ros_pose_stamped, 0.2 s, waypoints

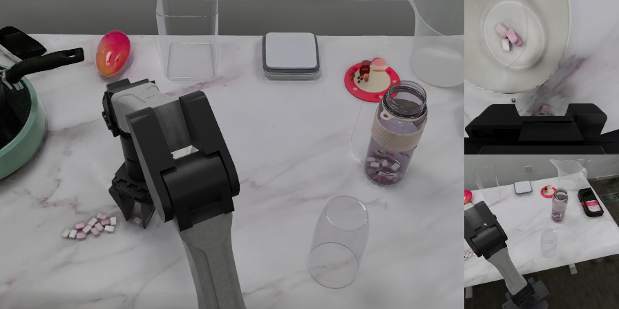R 326 73 12, -1 0 -100, -71 -70 1, 33. Camera -285 103 941, 59 -19 -79, -31 -95 0
pose: {position: {x: 0.3259, y: 0.0732, z: 0.0122}, orientation: {x: 0.922, y: -0.386, z: -0.004, w: 0.002}}
gripper: {position: 0.0326}

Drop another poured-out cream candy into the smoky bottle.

pose: {position: {x: 0.3228, y: 0.0740, z: 0.0084}, orientation: {x: 0.922, y: -0.386, z: -0.009, w: 0.005}}
gripper: {position: 0.0297}
